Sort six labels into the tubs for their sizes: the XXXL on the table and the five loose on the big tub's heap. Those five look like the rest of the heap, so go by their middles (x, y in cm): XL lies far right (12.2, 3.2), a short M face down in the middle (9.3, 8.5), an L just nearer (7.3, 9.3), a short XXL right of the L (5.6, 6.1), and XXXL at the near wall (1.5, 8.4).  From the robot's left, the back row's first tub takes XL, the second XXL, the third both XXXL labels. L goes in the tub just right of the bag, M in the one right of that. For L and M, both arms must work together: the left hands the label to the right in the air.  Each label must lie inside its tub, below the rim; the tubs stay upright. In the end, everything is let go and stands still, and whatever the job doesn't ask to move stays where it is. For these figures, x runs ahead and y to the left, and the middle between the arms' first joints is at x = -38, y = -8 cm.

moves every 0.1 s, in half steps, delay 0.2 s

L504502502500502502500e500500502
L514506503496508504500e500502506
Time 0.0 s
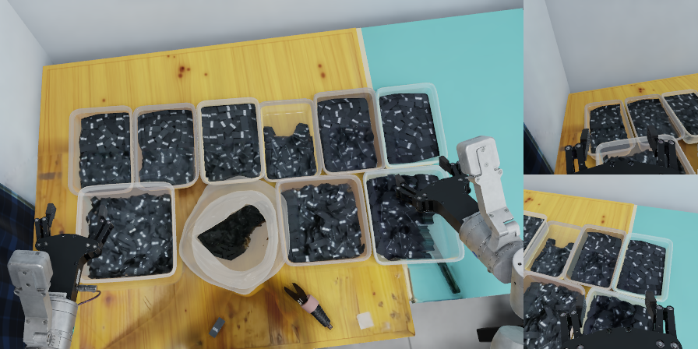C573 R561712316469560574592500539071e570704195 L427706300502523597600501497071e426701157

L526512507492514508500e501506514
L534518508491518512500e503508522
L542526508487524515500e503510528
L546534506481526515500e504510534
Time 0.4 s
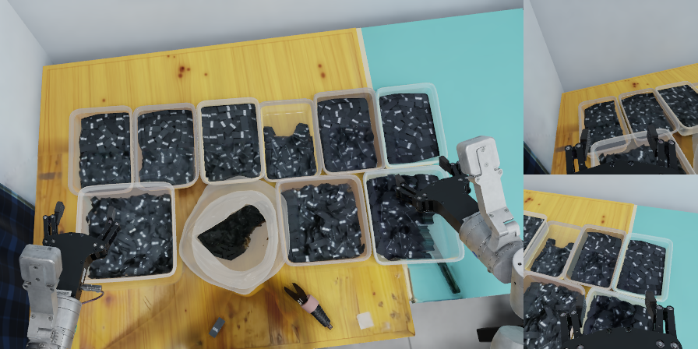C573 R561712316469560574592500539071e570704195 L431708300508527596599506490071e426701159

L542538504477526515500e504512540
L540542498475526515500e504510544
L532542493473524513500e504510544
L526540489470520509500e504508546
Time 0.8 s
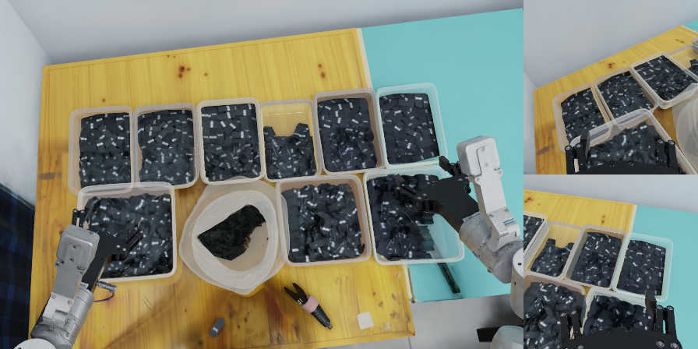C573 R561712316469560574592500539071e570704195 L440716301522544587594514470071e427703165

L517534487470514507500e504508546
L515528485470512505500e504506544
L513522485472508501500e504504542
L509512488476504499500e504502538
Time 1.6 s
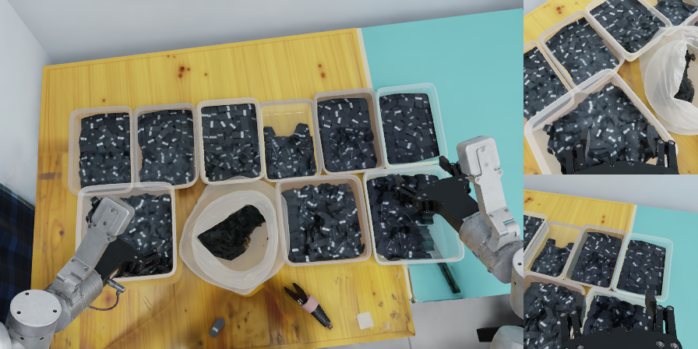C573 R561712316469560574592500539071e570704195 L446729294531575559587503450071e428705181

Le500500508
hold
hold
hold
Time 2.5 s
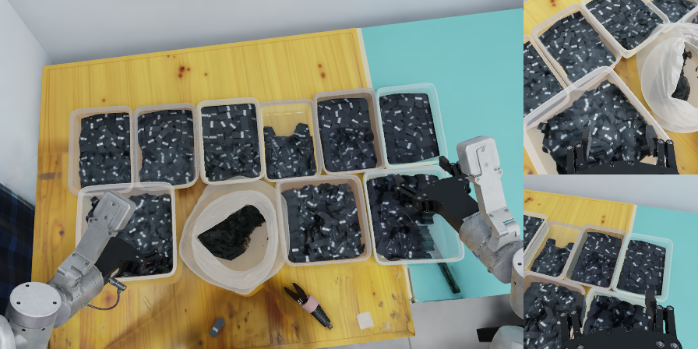C573 R561712316469560574592500539071e570704195 L446730293532577555587500450065e428705183

L498516500496500502500e482496503
L500514500e478496503
L496512500496502504488
L498514500496502502488
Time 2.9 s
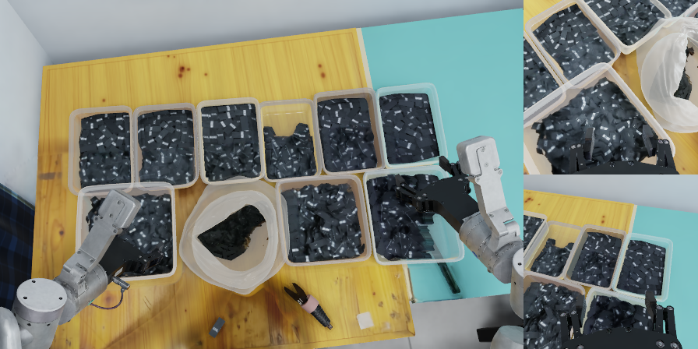C573 R561712316469560574592500539071e570704195 L447732293531579553587500450060e427705184

L498514502498500502492
L498516500498500502500
L500516500496502502500
L500514500
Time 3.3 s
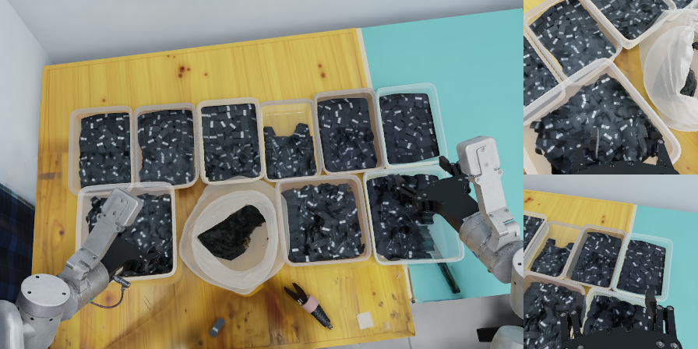C573 R561712316469560574592500539071e570704195 L446735294530580551586500450049e426705185

L498512502498500504488
L498514500498500504488
L500514500496500502492
L498514502
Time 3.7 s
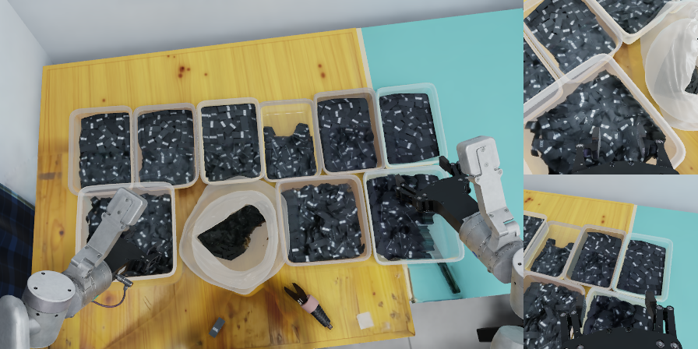C573 R561712316469560574592500539071e570704195 L446738294529582550586500449042e425705186

L498514502496502502500
L500512500
L498512502498500502487
L498514500498500502487
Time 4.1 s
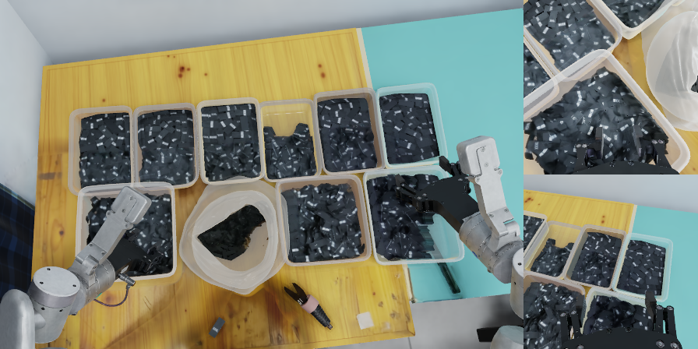C573 R561712316469560574592500539071e570704195 L447741294529583547586500449037e425704187

L500514500496502502492
L500514502
L498516502496500504500
L498514500
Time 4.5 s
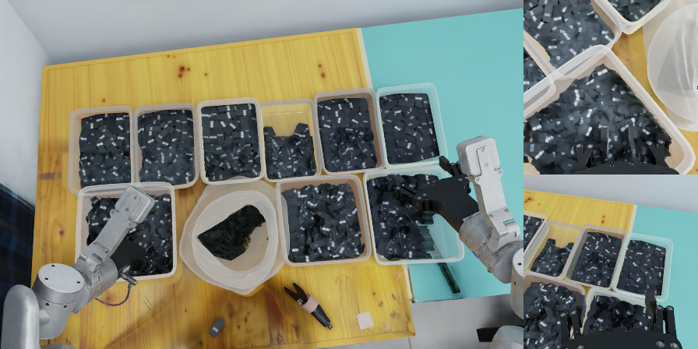C573 R561712316469560574592500539071e570704195 L447744294528585545586500448025e425704187

L500508502
L498506502
L500506500
L500506500
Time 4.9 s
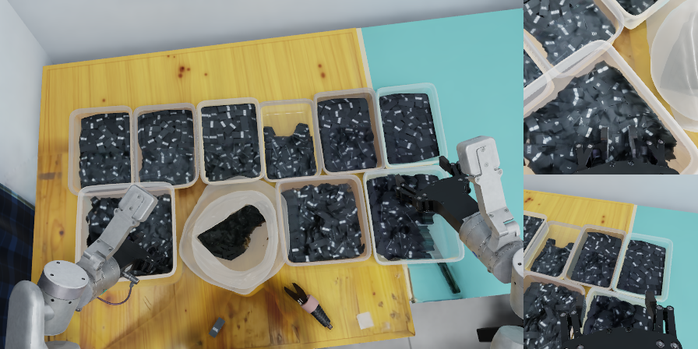C573 R561712316469560574592500539071e570704195 L446746294526586544586500448025e425704188

L498508500
L498510500
L498510498
L500500500
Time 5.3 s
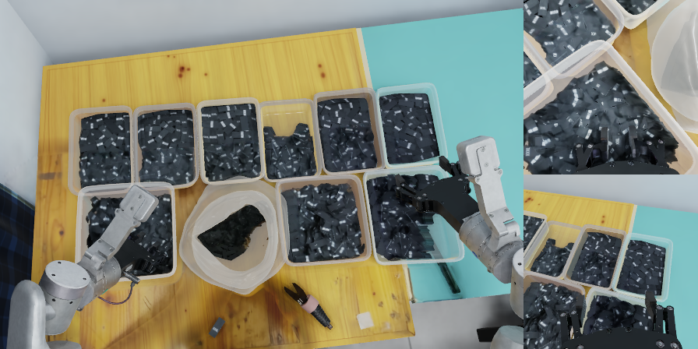C573 R561712316469560574592500539071e570704195 L446747294526586544586500448025e426704188

L500500500
hold
hold
L500502500500500500493
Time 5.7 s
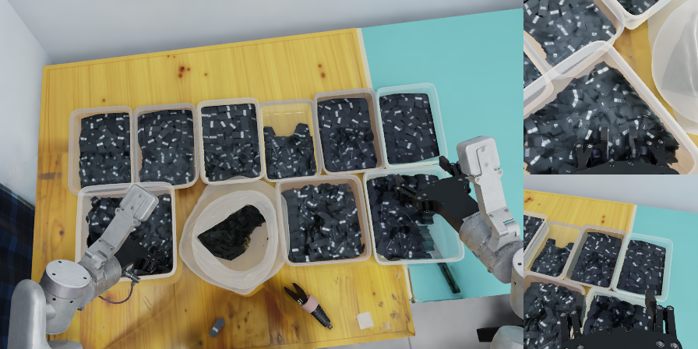C573 R561712316469560574592500539071e570704195 L447747294526586544586500448025e426705188

L500504500500500500493
L500504500500500500486
L500504500500500500489
L500504500500500500494
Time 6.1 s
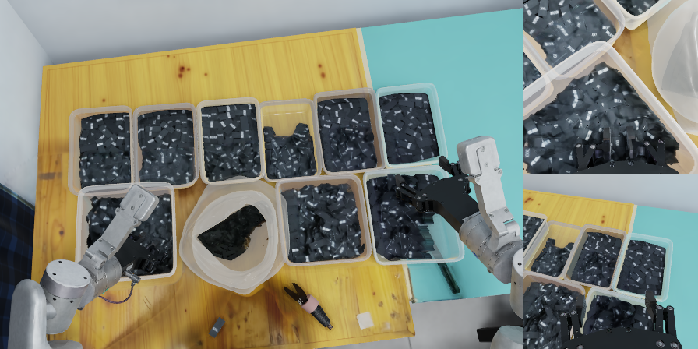C573 R561712316469560574592500539071e570704195 L447747294526586544586500448018e426705188

L500502500500500500495
L500500500500500500495
L500500500500500500495
L500500500500500500504
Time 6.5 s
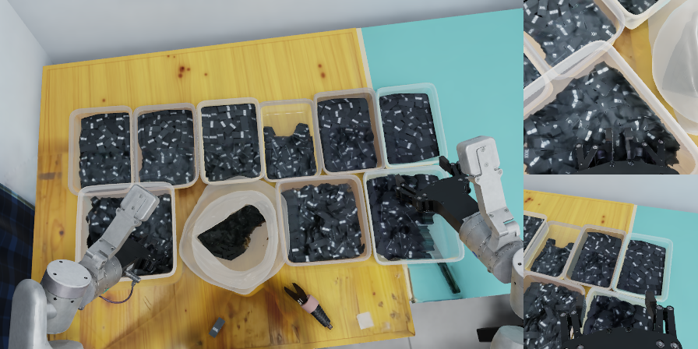C573 R561712316469560574592500539071e570704195 L447747294526586544586500448014e426705188

hold
L502460504510502494500
L504418508519502487500
L503408524523500487500
L506424538522498489500
L511448556516496493500
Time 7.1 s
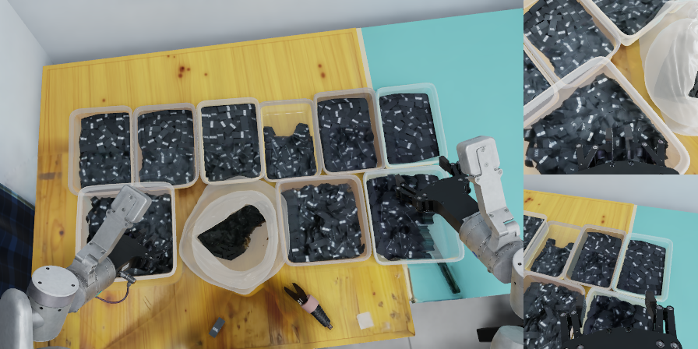C573 R561712316469560574592500539071e570704195 L448738296532580551585500448014e427705187

L511462570512494495500
L511476556506496496500
L511484558506496498500
L511490568506494498500
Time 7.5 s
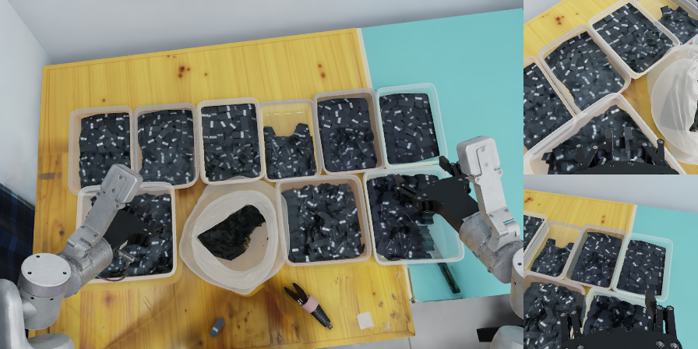C573 R561712316469560574592500539071e570704195 L449729306534574559587500450014e430705193

L515490569504494498500
L511494572502494500500e511484558
L511498576502494500500e509480560
L511500566502496500500
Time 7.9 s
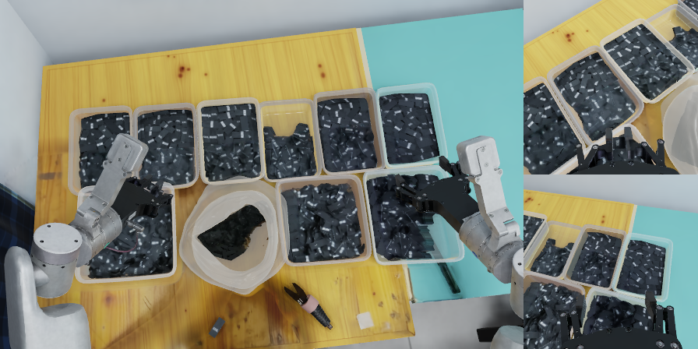C573 R561712316469560574592500539071e570704195 L451729318532572562589500454014e435703202

L513510561498496500500
L511524562494494502500
L508520554496496502500
L506530546494496504500e494472548
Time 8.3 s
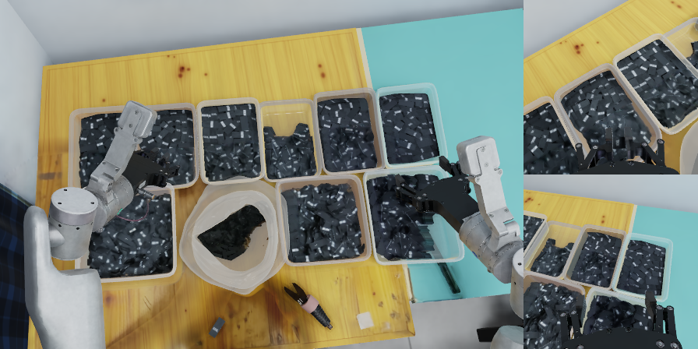C573 R561712316469560574592500539071e570704195 L453732331529573562591500458014e437699213

L502544546488496507500e490464554
L498546542486498509500
L501528528
L505522512
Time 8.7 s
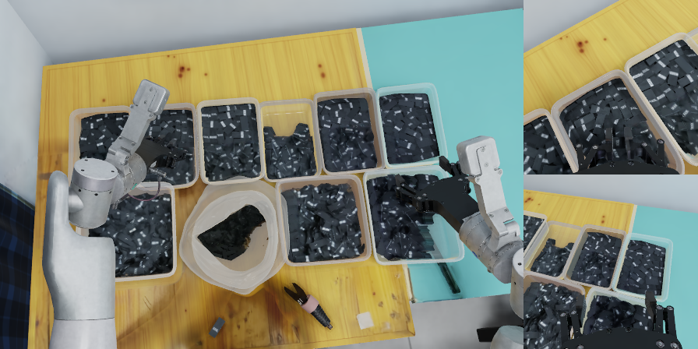C573 R561712316469560574592500539071e570704195 L454741340524578557592500461014e438693223

L500512504502500500514
L502500502502500498511e490500500
L500494502502500498507e490500500
L492496502
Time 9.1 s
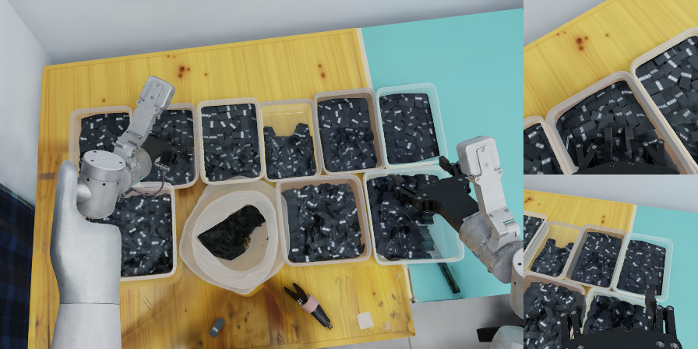C573 R561712316469560574592500539071e570704195 L455745342524579556592500461021e439691226

L496496502
L498496502
L500484502
L500472502
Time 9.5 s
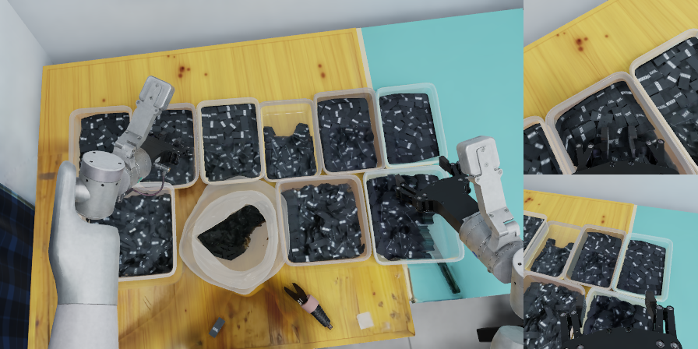C573 R561712316469560574592500539071e570704195 L454745342524579557592500461025e438691226

L498446502500500502510
L498424502500500502510
L498410506502500502517e468488511
L498412504502500502512e467484514
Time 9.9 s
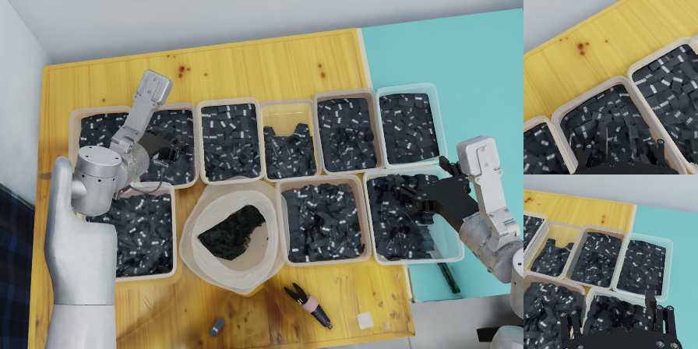C573 R561712316469560574592500539071e570704195 L455738342524579556592499461030e437690227

L494448502502500502507
L500480502
hold
hold
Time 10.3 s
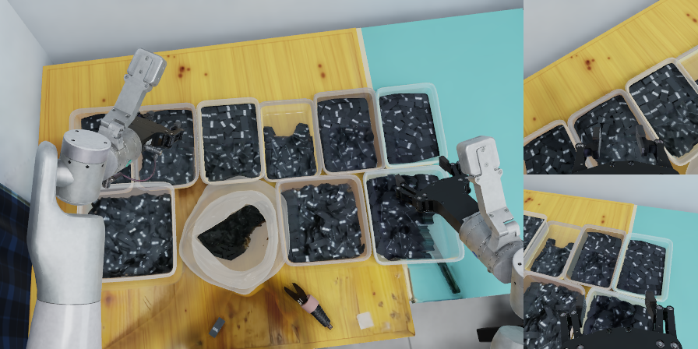C573 R561712316469560574592500539071e570704195 L454725343524579557592500461044e433688228

L500504494e498506494
L497512478502500496500e497520474
L490524456506500492500e496540446
L477532433507500488500e494554420
L466534411507498488500e493558398
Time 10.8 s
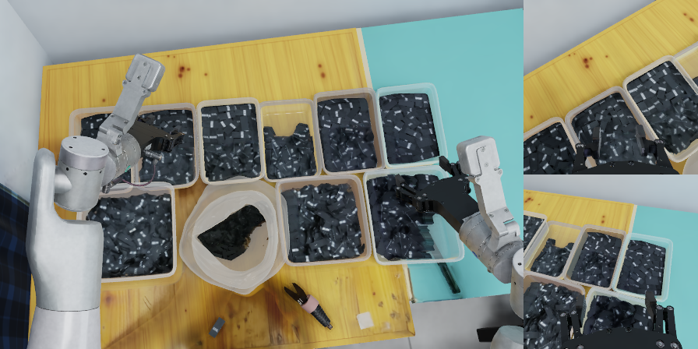C573 R561712316469560574592500539071e570704195 L454726340526577558592499461044e432691224

L455530398510498492500e495556382
L449524386510498496500e496546372
L447516380508496500500e496534368
L449506382506498504500e496522374
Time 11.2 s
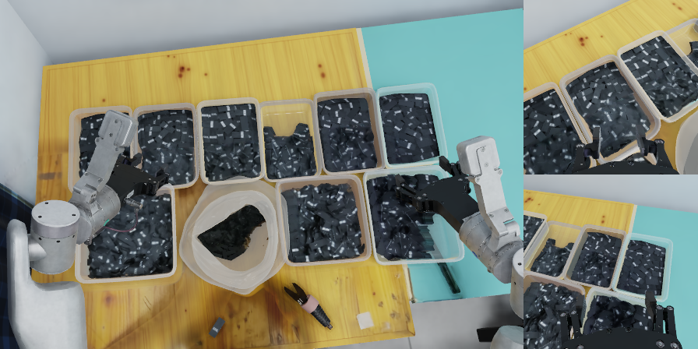C573 R561712316469560574592500539071e570704195 L448730322531571563592494461044e431701205

L457500394506500506500e497510390
L466496417504500506500e498502414
L482498449e500500448
L491500480e499500478
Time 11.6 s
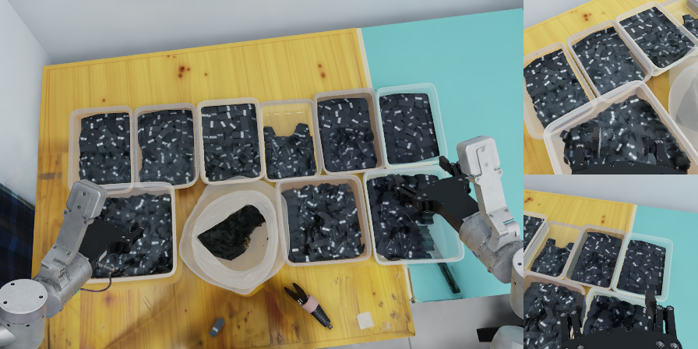C573 R561712316469560574592500539071e570704195 L439731301529568567592498461044e431706183

L496500496
hold
hold
hold
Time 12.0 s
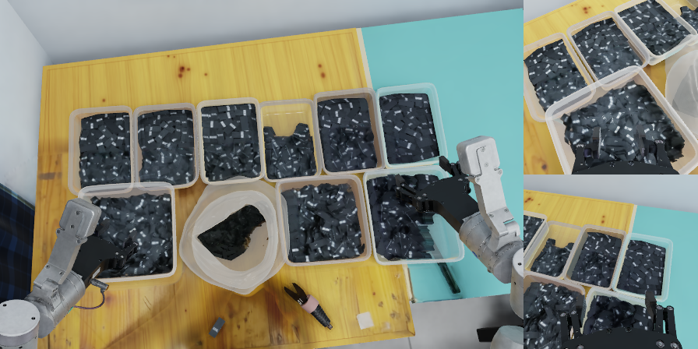C573 R561712316469560574592500539071e570704195 L437731296529568567592499461044e430705177

L500504500500500502500
L500512500
L500516500498502502500
L502518498496502502500
L502516500496504502500
L502516502
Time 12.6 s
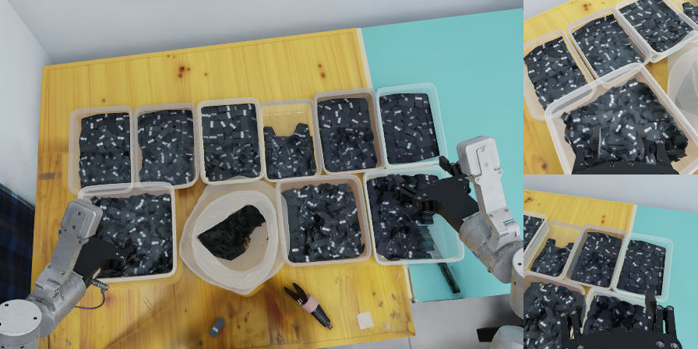C573 R561712316469560574592500539071e570704195 L437733296528569566592500461044e430705177

L500512502
L502512500498502502500
L502514500496502502500
L500516502
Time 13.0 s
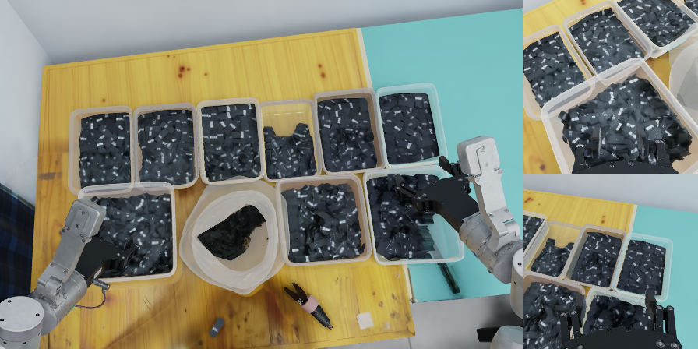C573 R561712316469560574592500539071e570704195 L437735296529570565591500459044e429705178

L500516500496502502500
L502516500
L502516502496502502500
L502514502
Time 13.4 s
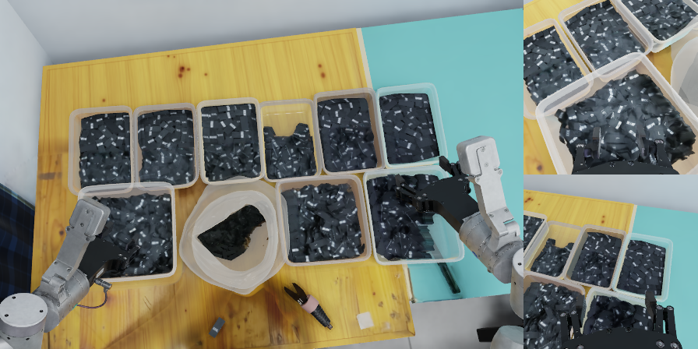C573 R561712316469560574592500539071e570704195 L437738296529572563591500458044e429705178

L500512500
L500514500498502500500
L500518500496502500500
L502516500496504502500
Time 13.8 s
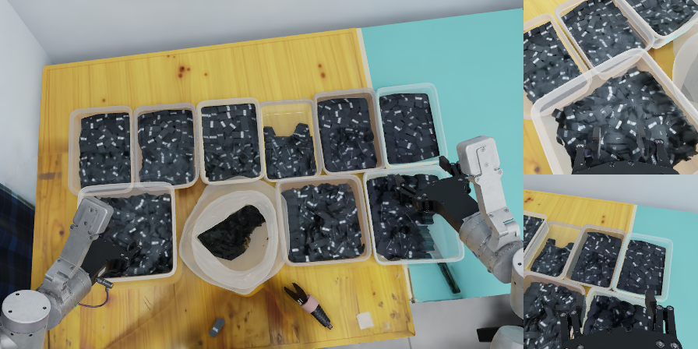C573 R561712316469560574592500539071e570704195 L437741296529573562591500458044e428705179

L502514500
L500516502498502502500
L500514502
L502508502
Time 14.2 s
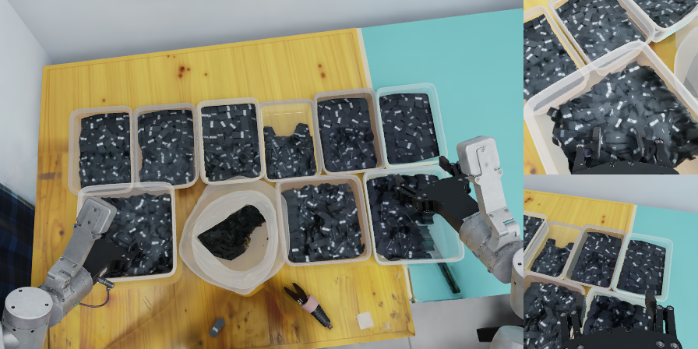C573 R561712316469560574592500539071e570704195 L437744296529575560590500456044e428705180

L502506500
L502508500
L502510500
L504510500
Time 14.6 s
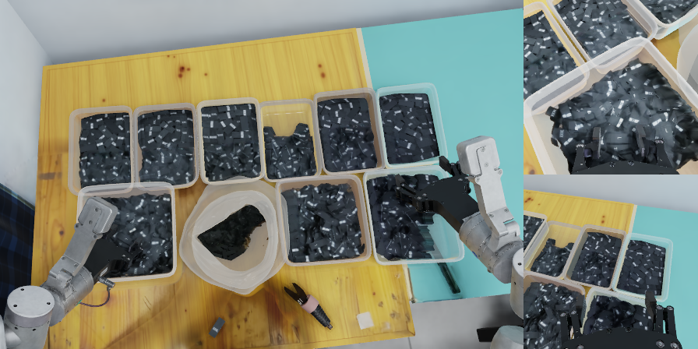C573 R561712316469560574592500539071e570704195 L437745296529575559590500456044e428705180

L504510500
L502510498
L502512498e492498500
L502514498e492498500
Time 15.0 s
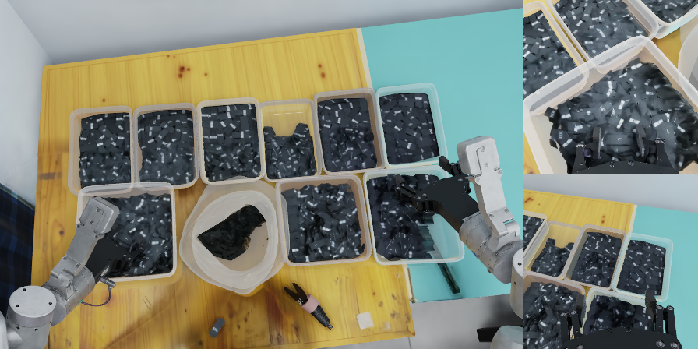C573 R561712316469560574592500539071e570704195 L437746297529575560590501456044e428705180

L500500500500500500500
L500500500
hold
hold
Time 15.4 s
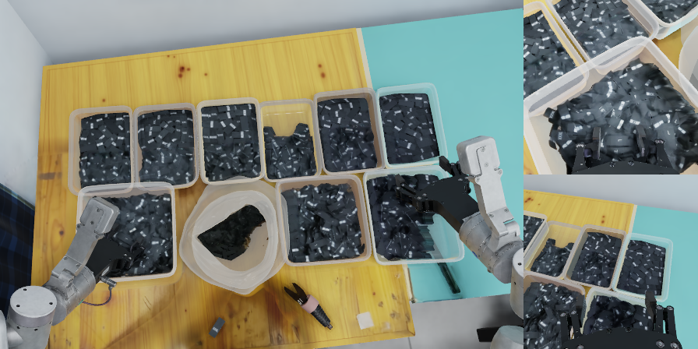C573 R561712316469560574592500539071e570704195 L437747297529574560590501456044e427705180

L500504500500500500492
L500504500500500500492
L500504498498500500482
L500504498498500500486
L500504498500500500491
L500504498500500500493
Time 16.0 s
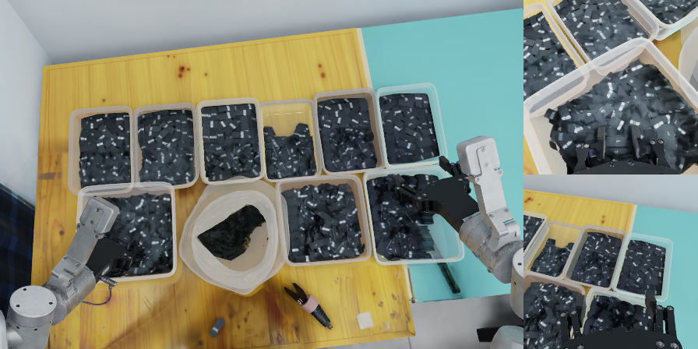C573 R561712316469560574592500539071e570704195 L437746297529574560590501456032e427705180

L500502498500500500493
L500502500500500500494
hold
hold
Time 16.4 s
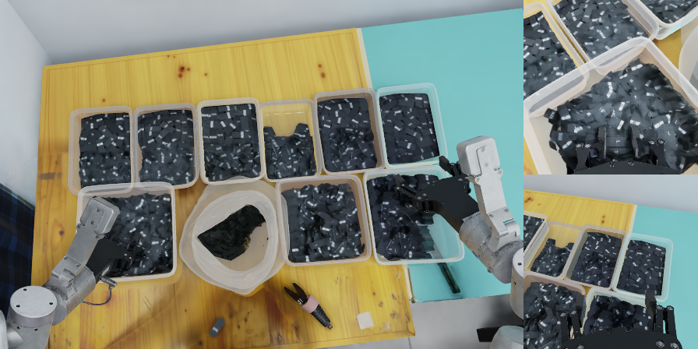C573 R561712316469560574592500539071e569704194 L437747297529574560590501456031e427705180

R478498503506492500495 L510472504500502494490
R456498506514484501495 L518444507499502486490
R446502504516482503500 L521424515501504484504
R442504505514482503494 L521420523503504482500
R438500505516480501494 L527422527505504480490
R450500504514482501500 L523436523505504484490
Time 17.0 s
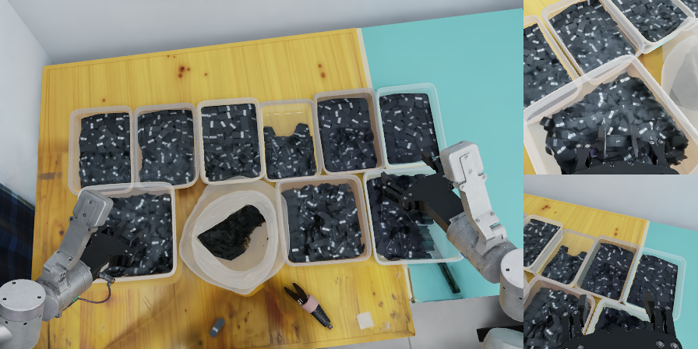C573 R553711318461552576588496548066e568704193 L441738298537572558589491455031e426705183

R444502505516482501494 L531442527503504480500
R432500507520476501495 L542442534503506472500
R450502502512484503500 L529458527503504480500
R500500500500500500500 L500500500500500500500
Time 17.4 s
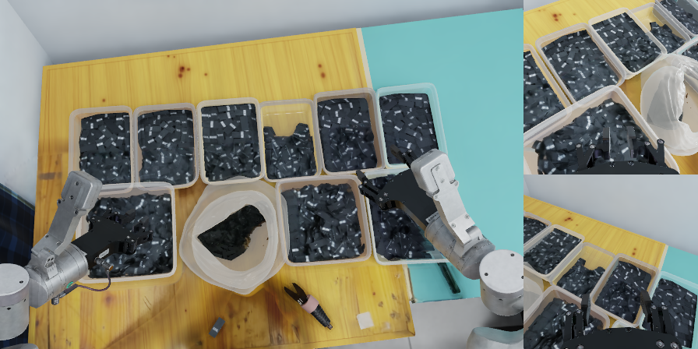C573 R541710319450542576580489559059e566704192 L447727302549566557585478452021e425704189

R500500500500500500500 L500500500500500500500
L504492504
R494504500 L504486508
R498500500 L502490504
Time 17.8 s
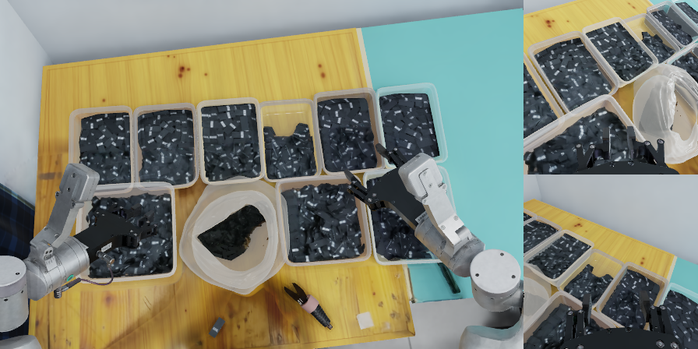C573 R538710320447539575578488562058e565705192 L448726303553564556584473452021e426704191

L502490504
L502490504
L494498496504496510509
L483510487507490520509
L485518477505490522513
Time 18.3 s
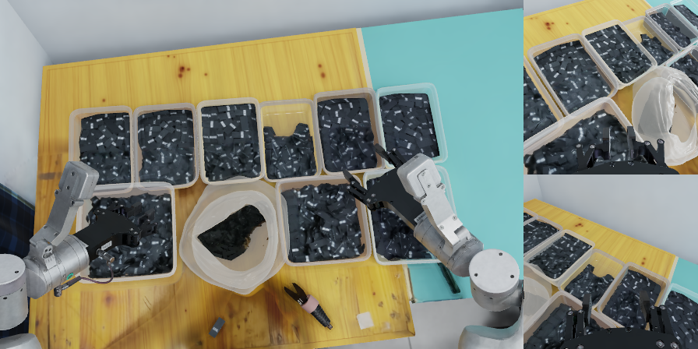C573 R538711320446539575578488562058e565705192 L448725303552564557584475452022e426704191

L489516478505492520508
L491510484505494516505
L498506490502498508500
L498504494502498506507
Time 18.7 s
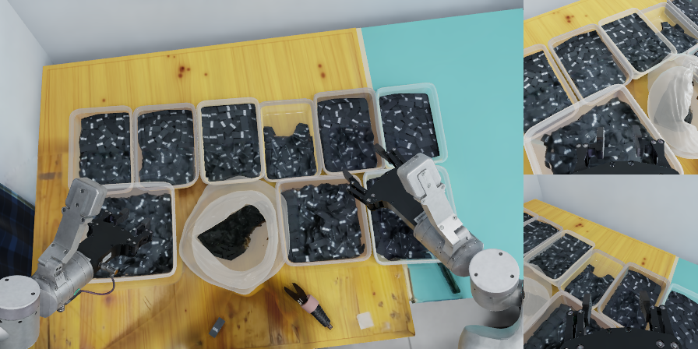C573 R538711320446539575578488562058e565705192 L444728300538568563590489458035e428705184

L494506494502496510507
L496506490502496510500
L496506490502496510500
L496506490502496510500
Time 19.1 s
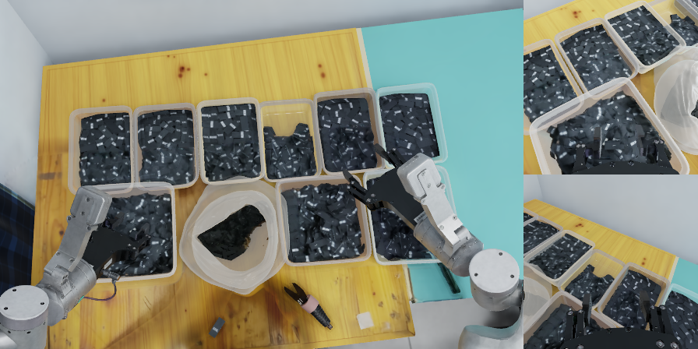C573 R538710320446539575578488562058e565705192 L443730299532569565592495460042e430706181

L500504494502498506500
hold
hold
hold
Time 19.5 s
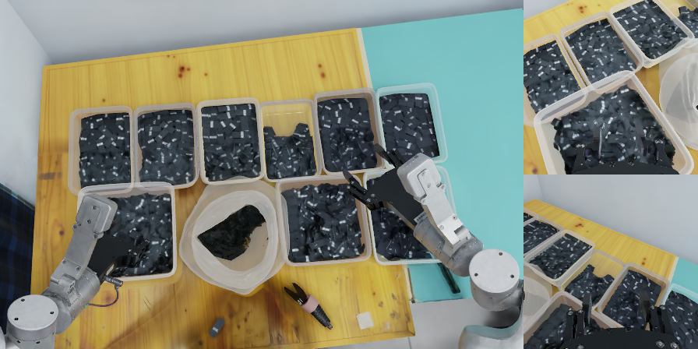C573 R538710320446539575578488562058e565705192 L442731297527570566593499463042e431706178

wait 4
L500506500
L500512500498500502500
L500516498
L500516500496500500500
L500516500
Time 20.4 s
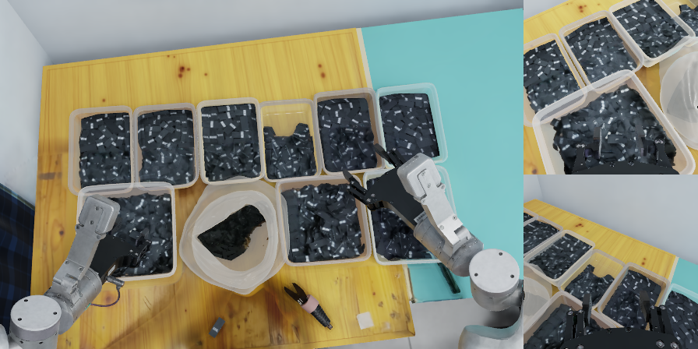C573 R538710320446539575578488562058e565705192 L442732297526570566593501462042e432706178

L500516500498502500500
L500510500
L500512500498500502500
L500514500496500502500
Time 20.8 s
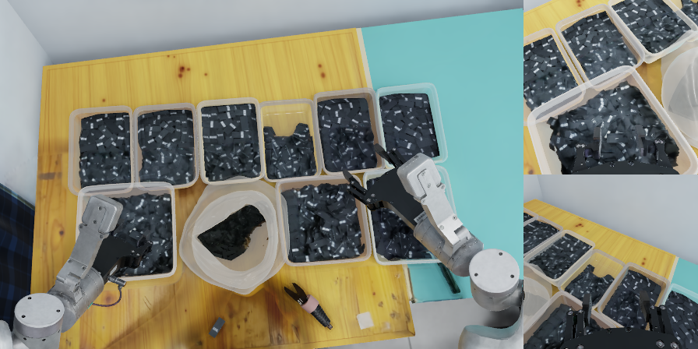C573 R538710320446539575578488562058e565705192 L442735297526571565592500462042e432706178

L500516500
L498516500
L498516500498502500500
L498516498
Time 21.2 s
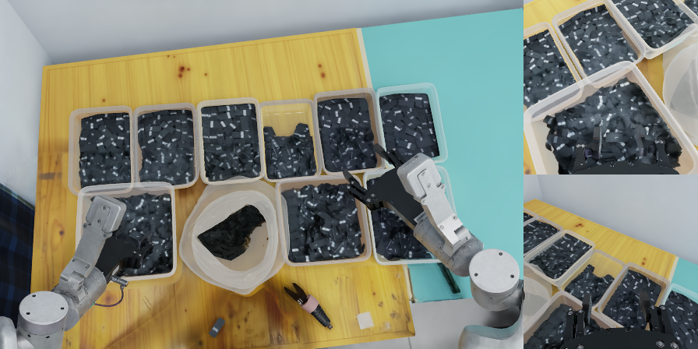C573 R538710320446539575578488562058e565705192 L442737297526573564592501462042e432706179

L498510500
L498510500498500502500
L498514500
L500516500496500500500
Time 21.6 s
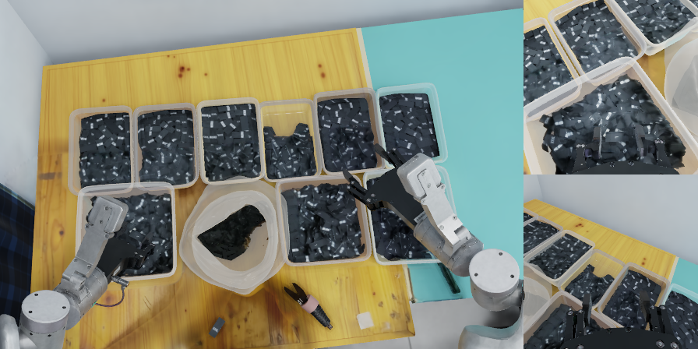C573 R538710320446539575578488562058e565705192 L442740297526573563592501461042e432706179

L500516500e490498504
L500514500496500500500
L496516500
L498510500
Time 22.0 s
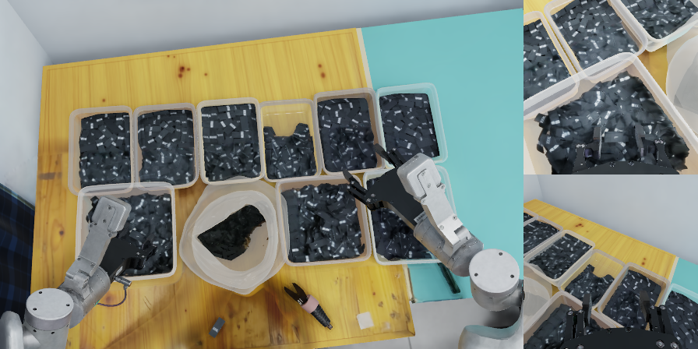C573 R538710320446539575578488562058e565705192 L442743297526575561592500461042e431706179

L498508500
L498508500
L500508500
L500508500
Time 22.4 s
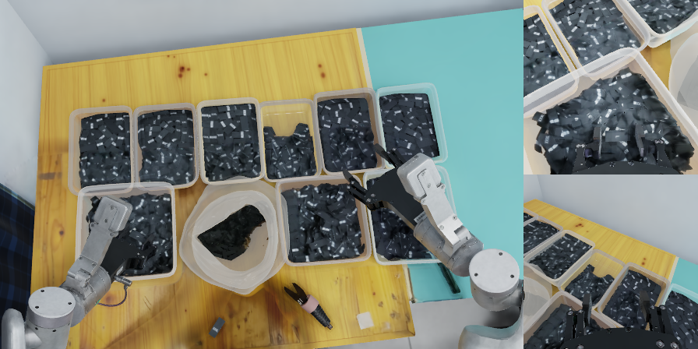C573 R538710320446539575578488562058e565705192 L442745297526575561592500461042e431706179

L500508500
L498510498
L498510498
L498510498
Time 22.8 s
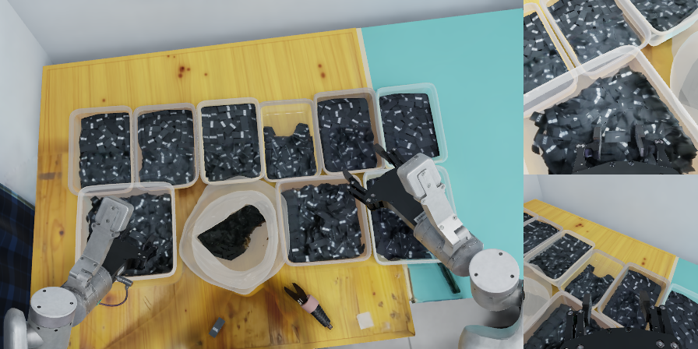C573 R538710320446539575578488562058e565705192 L442746297526575561592501461042e431706179

L498512498
L500500500
L500500500500500500500
hold
